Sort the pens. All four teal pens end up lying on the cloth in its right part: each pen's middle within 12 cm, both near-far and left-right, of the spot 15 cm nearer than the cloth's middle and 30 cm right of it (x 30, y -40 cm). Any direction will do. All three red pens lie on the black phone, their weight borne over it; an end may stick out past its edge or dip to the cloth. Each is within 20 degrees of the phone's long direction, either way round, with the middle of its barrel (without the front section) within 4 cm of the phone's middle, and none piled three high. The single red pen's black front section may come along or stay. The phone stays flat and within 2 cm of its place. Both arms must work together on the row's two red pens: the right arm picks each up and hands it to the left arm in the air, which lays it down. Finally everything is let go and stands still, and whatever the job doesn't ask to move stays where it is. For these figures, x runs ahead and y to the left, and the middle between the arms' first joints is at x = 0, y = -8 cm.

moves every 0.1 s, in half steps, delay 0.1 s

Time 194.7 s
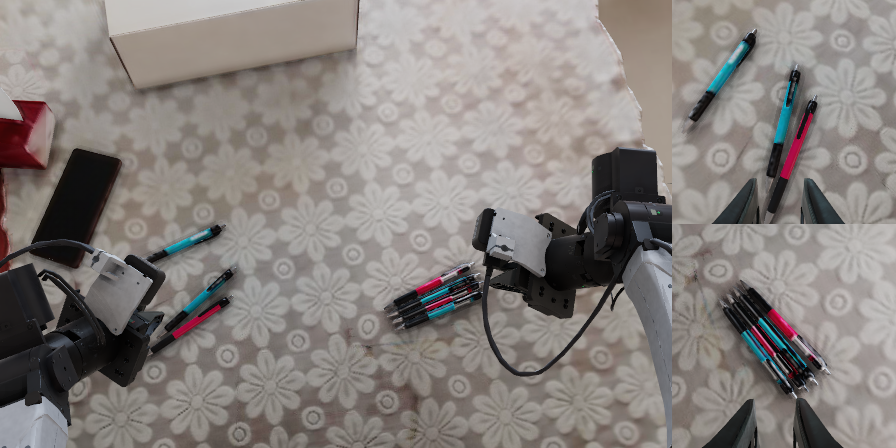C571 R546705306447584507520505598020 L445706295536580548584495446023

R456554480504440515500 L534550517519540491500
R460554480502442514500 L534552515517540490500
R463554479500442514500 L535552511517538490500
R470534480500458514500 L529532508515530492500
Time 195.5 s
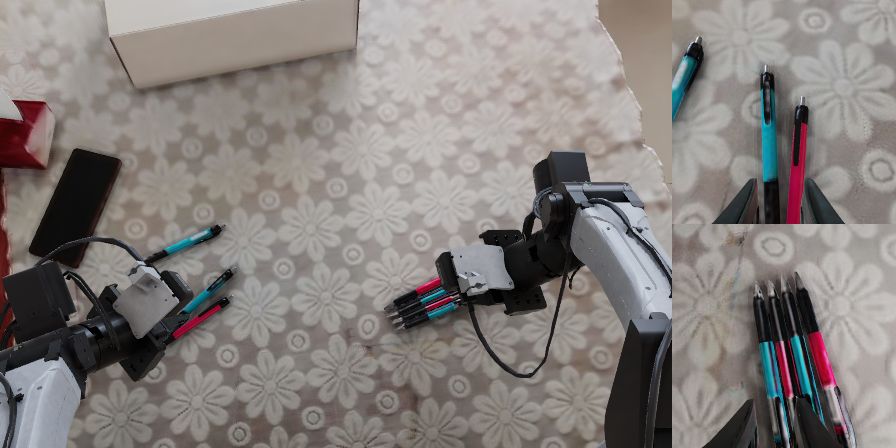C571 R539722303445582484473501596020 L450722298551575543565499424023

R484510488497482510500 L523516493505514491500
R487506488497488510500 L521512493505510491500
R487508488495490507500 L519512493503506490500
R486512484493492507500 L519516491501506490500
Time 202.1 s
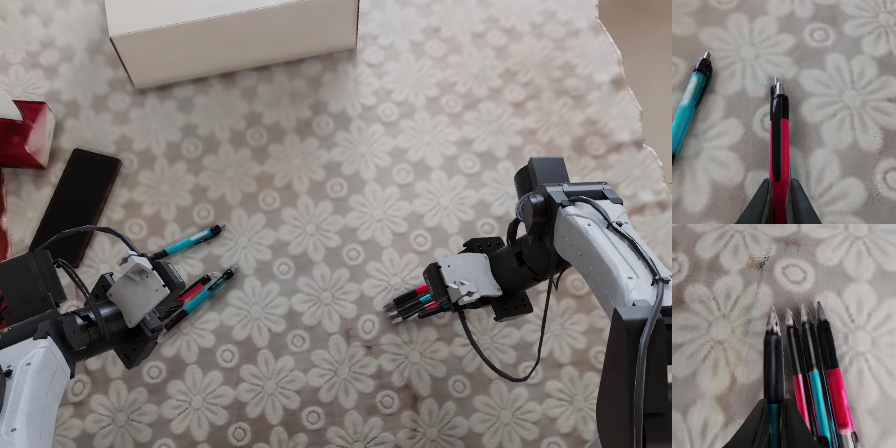C571 R535722301442579479469503595008 L448720302555571543564497423009

R547480541500534502493 L426492555496468501492
R549484543502536502493 L423496558495468503492
R548488545502536500493 L419492564499468506492
R548490549504536501493 L416490569501468506492
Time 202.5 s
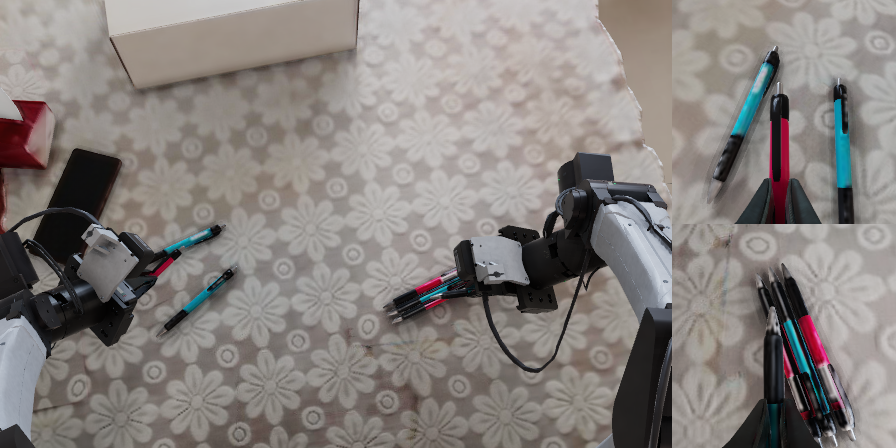C571 R543720305439578489488504599008 L439719310550572548574494433009

R550492551506536501493 L414488569503466506492
R551494555508536501493 L414490569501466506492
R553496558508536499493 L414490569501466506492
R553498558508536499493 L414488569503466506492
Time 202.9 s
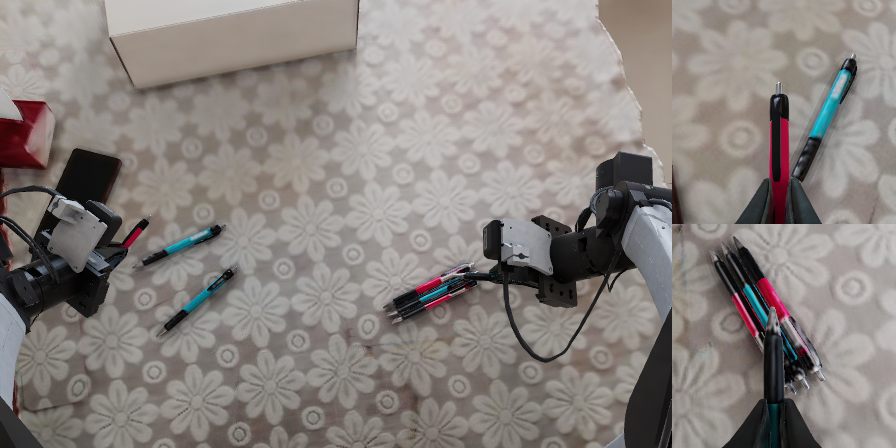C571 R551720310438578501506504600008 L428719319543572555582495443009

R553502558508538499493 L412490569503464508491
R553506558508538499493 L412492567503464508491
R551518555506538499493 L410496568503464508491
R546528549506536501493 L410500567503464506491
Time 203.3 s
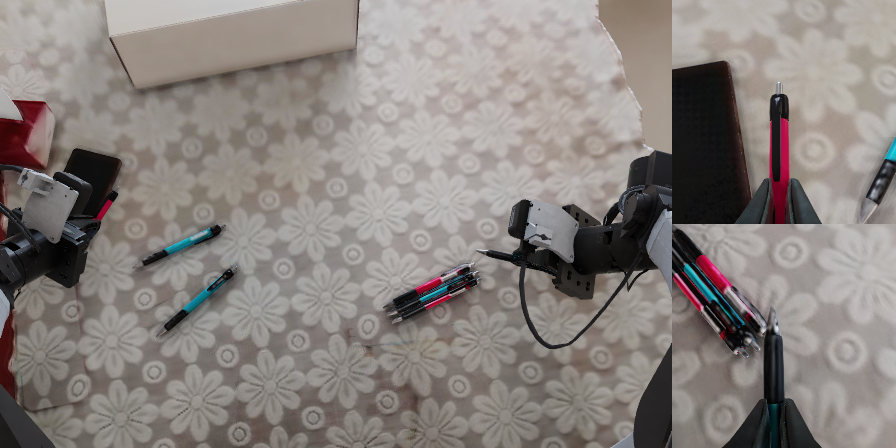C571 R559721317440579514525501597008 L418719328534572560589496455009

R531528537504526501493 L428498551503472506491
R523538525500518502493 L440508540503476506491
R517542523500512502493 L447516533503478506491
R516546518500508502493 L449520533505480509491
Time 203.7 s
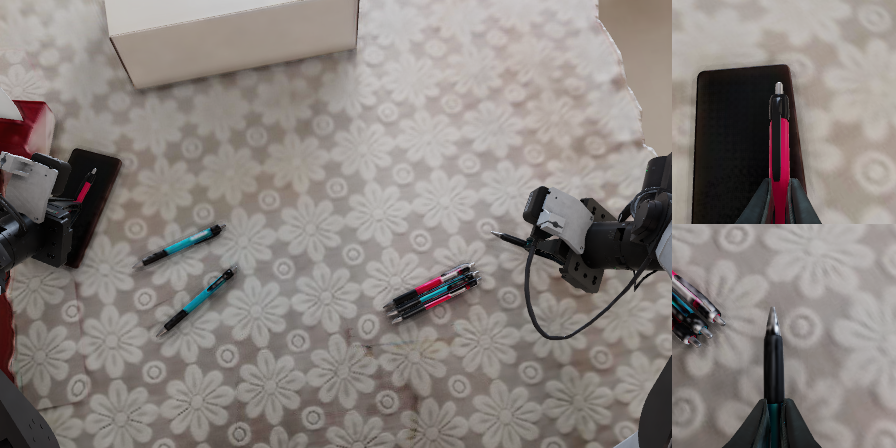C571 R563723322443579523537499593008 L411722334527573563593495465009

R515542512500506502493 L452516530505482509491
R513534512 L456508528507486509491
R509530509 L460502525507488509491
R507528507 L465500523507490509491
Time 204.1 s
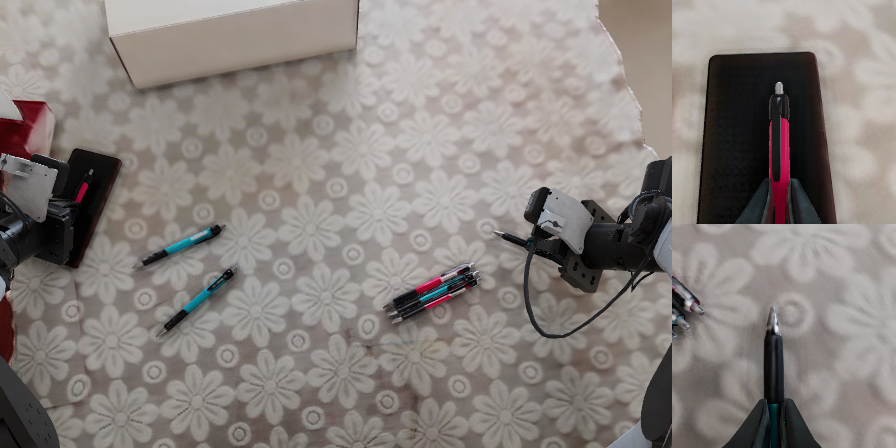C571 R565727323443579525539499592008 L409728336525573563595495469009

R505528505 L467502522507490509491
R507528505 L467502520505492509491
R507530505 L467504518505492507491
R505528505 L470504516505492507491
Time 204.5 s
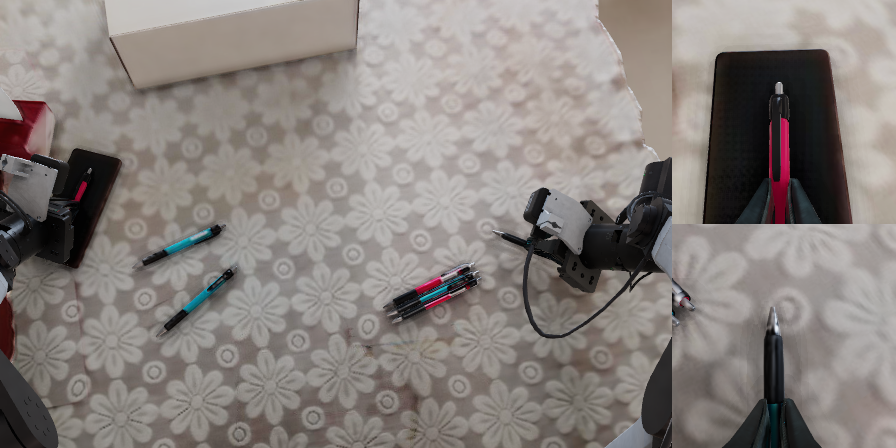C571 R565729323443578525539499592008 L408730337524573564595496470009

R506524503 L472502514505492507491
R504520503 L474500513503492506491
R504518503 L475500509501492506491
R504518501 L477500507501492506491
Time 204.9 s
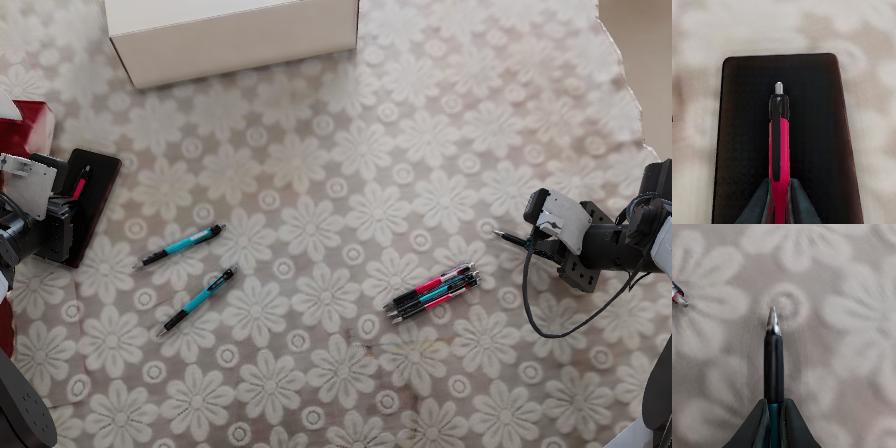C571 R565730324443578525539499592008 L407730338523572566595497470009

R504518501 L477500507501492506491
R504516501 L477500507499492506491
R502510500 L479500507499494504491
L483500506499494504491
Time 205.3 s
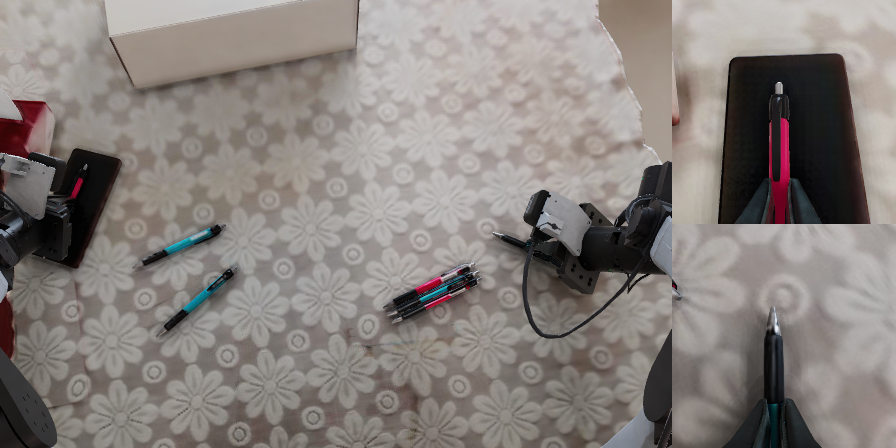C571 R566732324443578525540500592008 L406730339521572566596498471009

L490502503
L496502499
hold
hold
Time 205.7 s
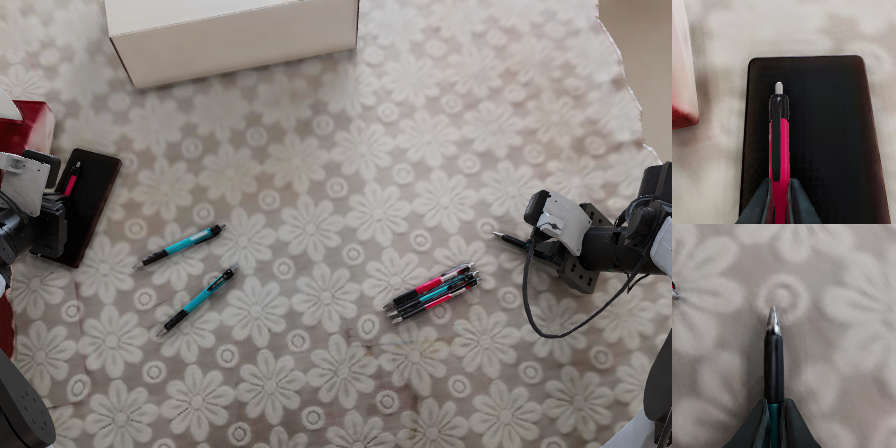C571 R566732324443578525540500592008 L404730340519572567596500473009

hold
hold
R500500500500500500514 L502500498500502498531
R500500500498500500513 L502500498500502498531
R500500500498500500511 L502500498500502498524
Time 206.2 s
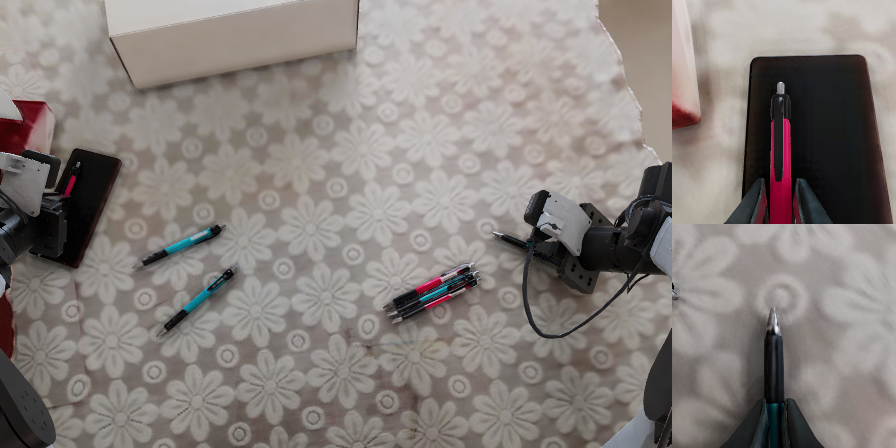C571 R566732324443578525540500592015 L404730340518572567596500473027

L504500499
L504498499
L504498499
R500468500 L504470499
R500438500 L504440501
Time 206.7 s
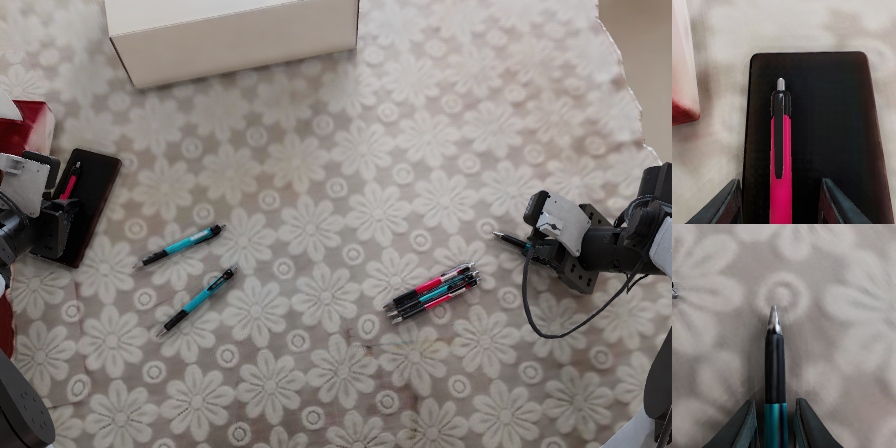C571 R566733323442578525540500592020 L404731339519573566596499474039

R490422503502494498500 L501420496
R481412506507490495500 L497404492
R463428493505476493500 L495394491508502503500
R442448478503462490500 L495394491510502503500
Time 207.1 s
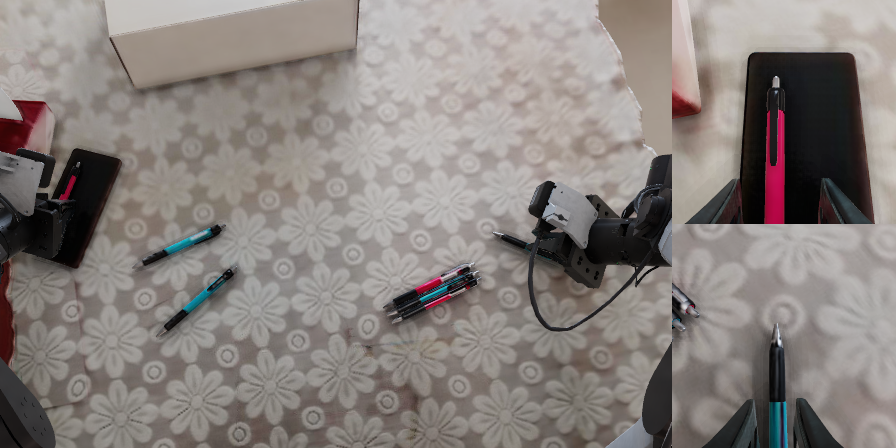C571 R565724324442578523538501592020 L403726337520575564597497474039

R434468465502452488500 L499418496508504503500
R437478459502450486500 L504442499508504503500
R443484458504448484500 L506458501506504503500
R447484460506448485500 L506462503508504503500
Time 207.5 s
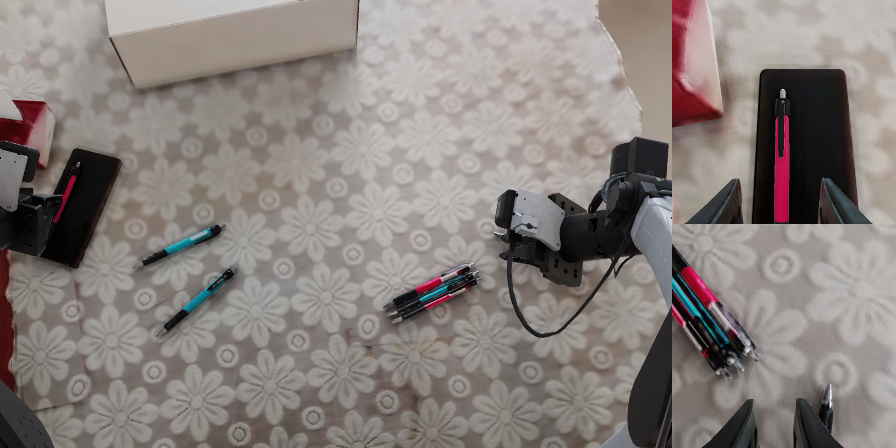C571 R553722319440579509517502599020 L402719336519574564597497475039

R447486460508448485500 L503460505508504503500
R447488460508448485500 L503460506510504503500
R449492461508448485500 L501462506510502503500
R451496461508448485500 L501468506508502503500
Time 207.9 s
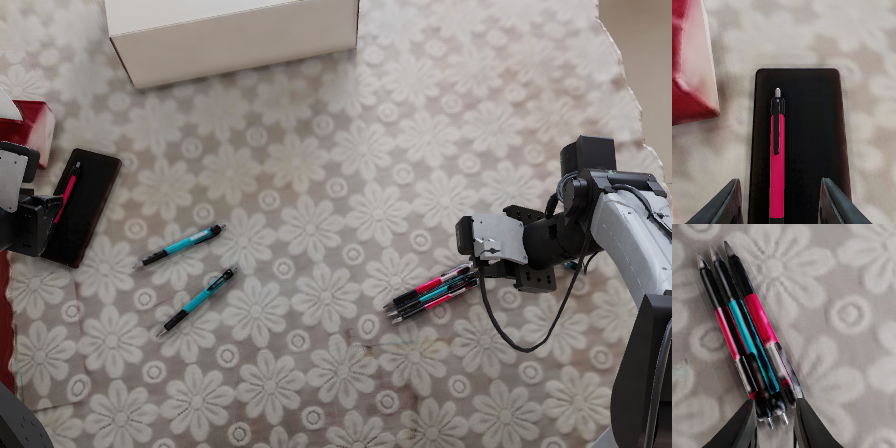C571 R543722312443582494490501600020 L403717336520574564596497474039

R471494474508462487500 L499482504
R477498479508466487500 L499496504
R482502481506470489500 L500504502
R482506481506470489500 L500506500
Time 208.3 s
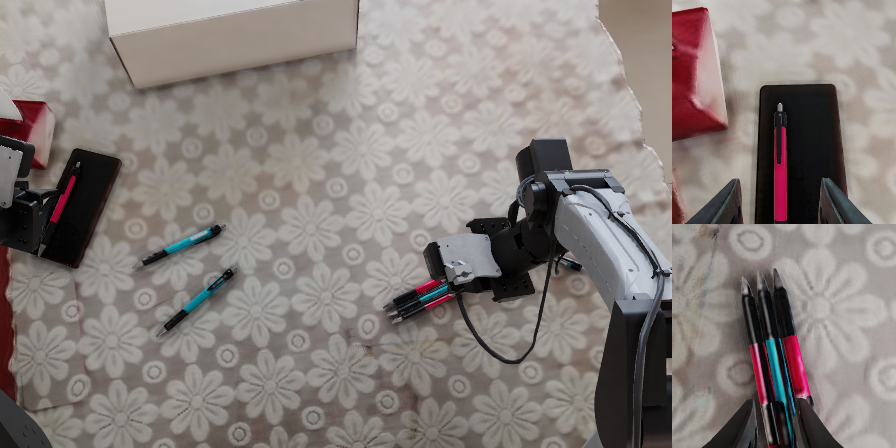C571 R536723308448584484471500596020 L403713337519572567596499473039

R484506482503474490500 L500506500
R492512487501482490500 L500506500
R499516490501488492500 L500506500
R501518490499490492500 L500506500
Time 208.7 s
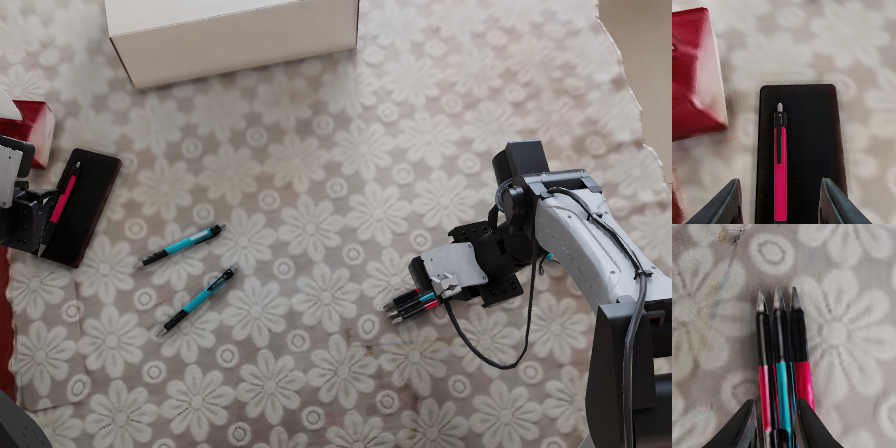C571 R533724305452585481461499592020 L403713337519572567596499473039

R501520490501492494500 L500506500
R502524488501492494500 L500506500
R500526486501492494500 L500506500
R502522488501492494500 L500506500
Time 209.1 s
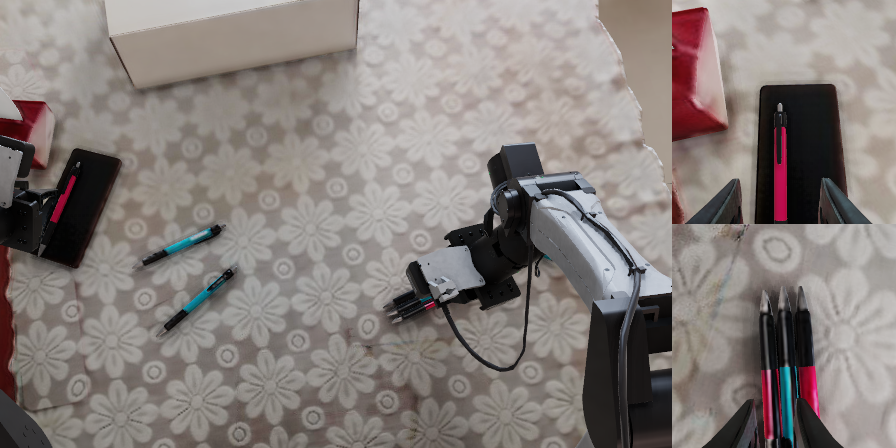C571 R533726305453586480459499591020 L403713337519572567596499473039

R501516492501494494500 L500504500
R503510494501494494500 L500504500
R503508492501496494500 L500504500
R503508492499496494500 L500504500
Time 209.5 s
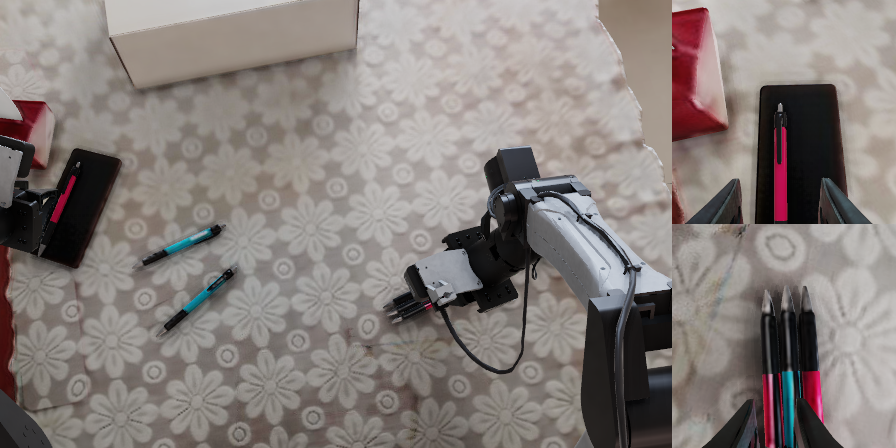C571 R532728304453586480458499591020 L403713337519572567596499473039

R505508493499496494500 L500504500
R505506493499496496500 L500504500
R503504494 L500504500
R503502494 L500506500
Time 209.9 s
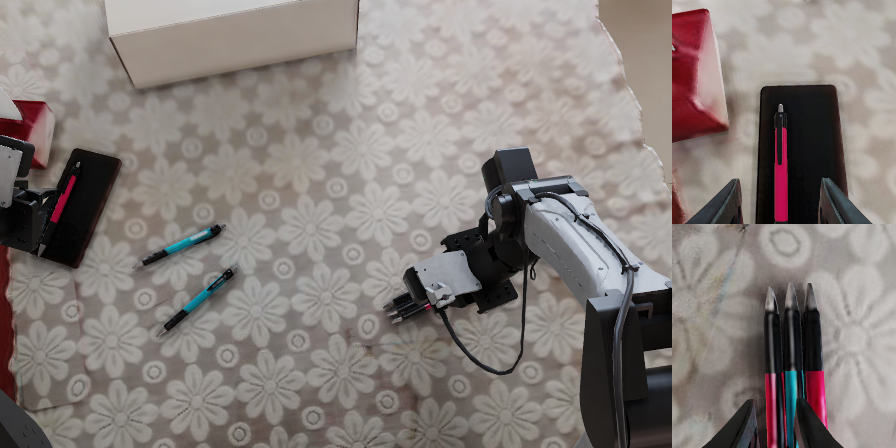C571 R533728304455587479457499590020 L403713337519572567596499473039

R501502496 L500506500
R501500496 L500504500
hold
hold
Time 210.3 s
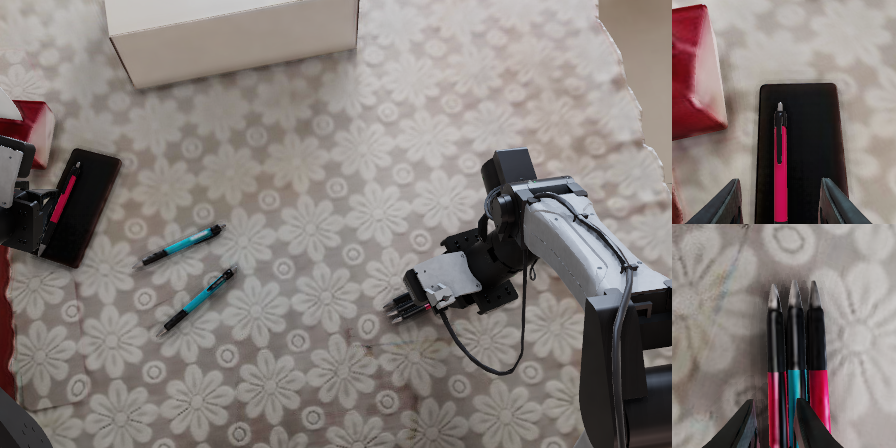C571 R533729304456587479456500590020 L403714337520572566596499473039

hold
hold
hold
hold
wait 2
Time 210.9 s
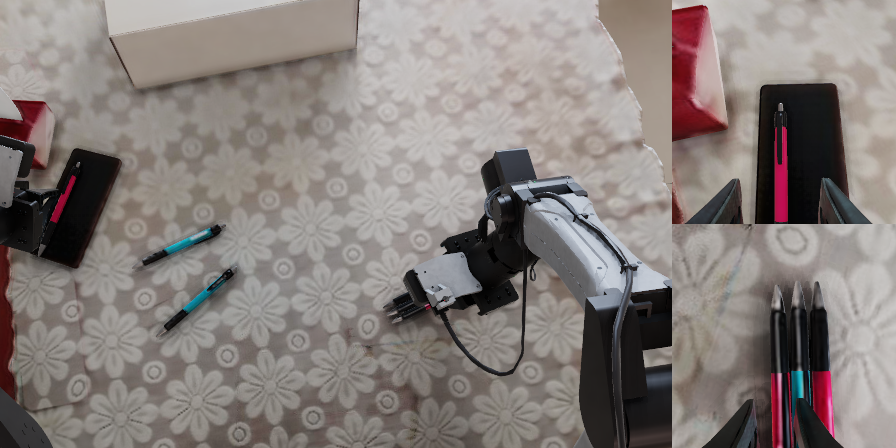C571 R533729303456587478456500590020 L403714337519572566596499473039

R500502498
R501502496498500500500
R501506496496500499500
R501508496
R501514496494500499500
R501516494492500499500
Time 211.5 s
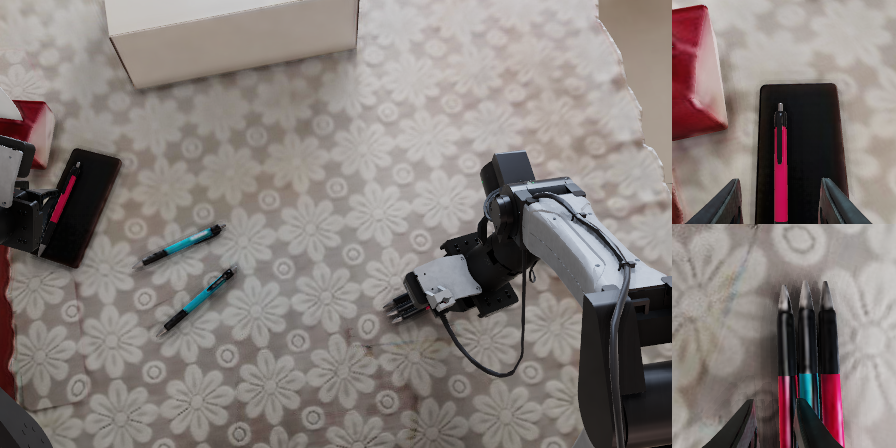C571 R533730302456587476456502590020 L403714337520572566596499473039

R508516501
R513514506
R513514506
R515514508
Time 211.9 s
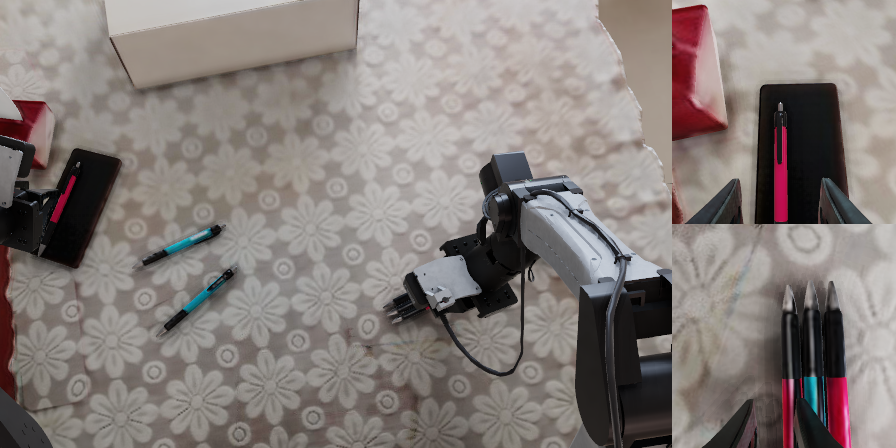C571 R533731302455586474455504589020 L403714337520572566596499473039

R521514511
R527512512
R532512514501500494500
R532512514503500492500
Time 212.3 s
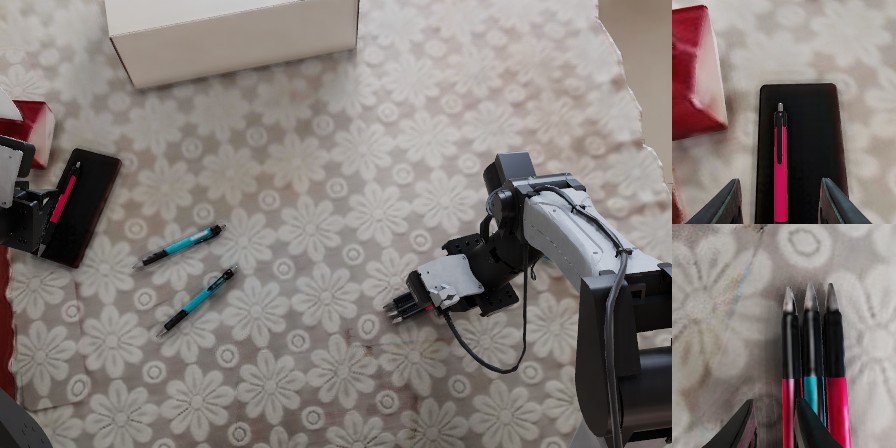C571 R533731302453584472455504589020 L403714337520572566596499473039

R530512514503502490500
R526512516503502490500
R522512513503500490500
R522512513503500490500
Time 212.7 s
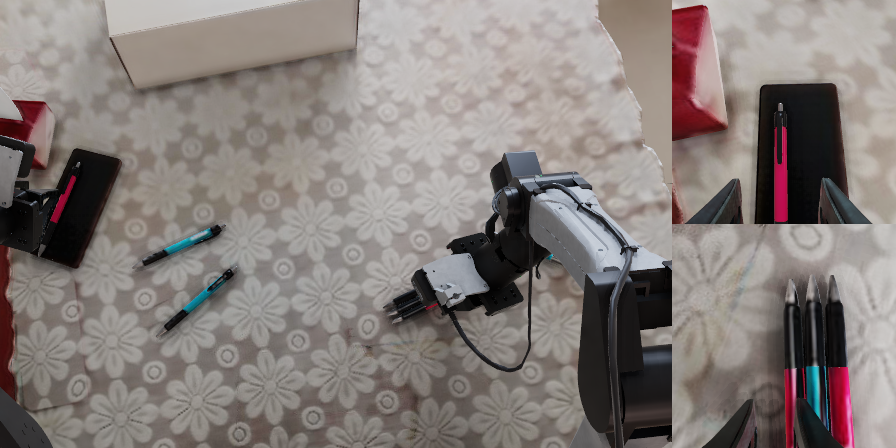C571 R534731302452583472455504589020 L403714337520572566596499473039

R522512513503502490500
R522512513503502490500
R520512513503502490500
R516512512503500490500
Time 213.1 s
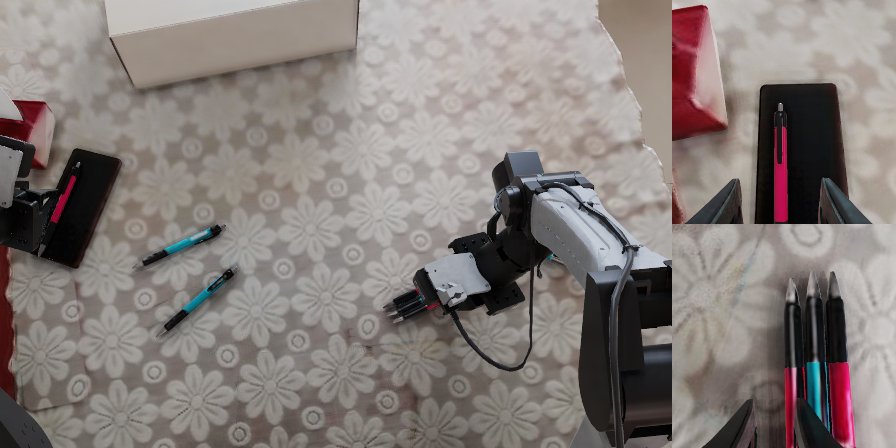C571 R535731302452583472455504589020 L403714337520572566596499473039

R516512512503500490500
R515512510503500490500
R515512510505500491500
R513512510505500493500
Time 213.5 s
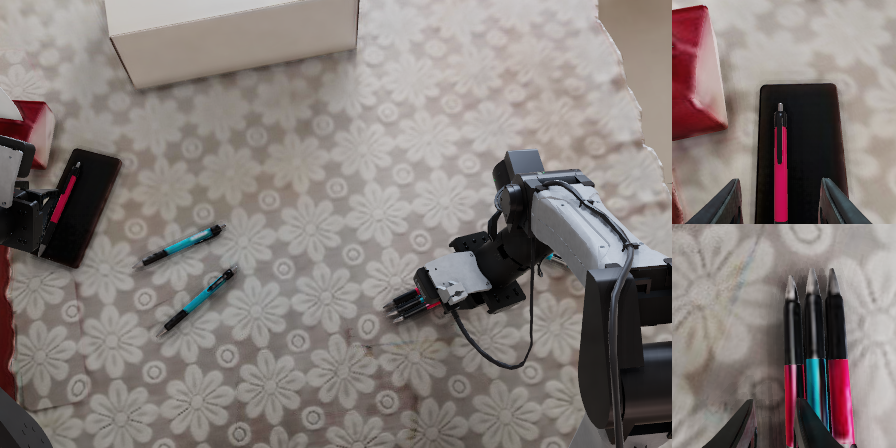C571 R535731303453583472455505589020 L403714337520572566596499473039

R513512510505500493500
R513512510505500493500
R513510510505500493500
R513510510505500493500
R513510510505500493500
R513510510505500493500
R513510510505500493500
R513510510505500493500
R513510510505500493500
R515492510505500493500
R518472513505500493500
R517446510505500493500
R506422503
R474434496505498507500
